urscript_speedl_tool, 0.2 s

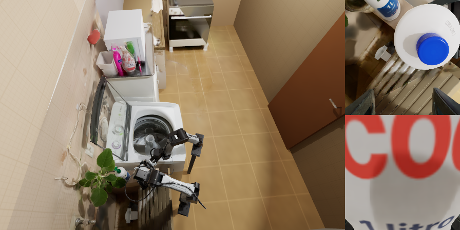R -228 1322 307, -64 -8 -77, -71 -34 62, 77. L -182 1175 229, -37 92 15, 71 17 69, 56. Camera 1939, 0 85 52, 100 0 0

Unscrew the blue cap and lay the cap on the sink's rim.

speedl(in_tool([0.000, 0.002, -0.001, 0.00, 0.00, 0.00]), a=5) # right
rq_move(115) # right
speedl(in_tool([0.073, 0.051, 0.014, -0.10, -0.01, 0.20]), a=5) # left
rq_move(114) # left
